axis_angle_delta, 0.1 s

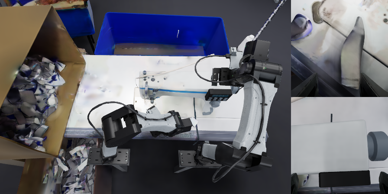R 274 -279 321, 50 -2 -86, -3 -100 1, 98. L 162 8 57, 42 36 -83, 61 -79 -4, 53. Camera -124 38 889, 47 1 -88, 3 -100 0

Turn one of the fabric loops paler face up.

left position: 1.1 -1.5 -0.7; rotation: 0.38 -0.91 -0.14 6.5; gripper: 5.2
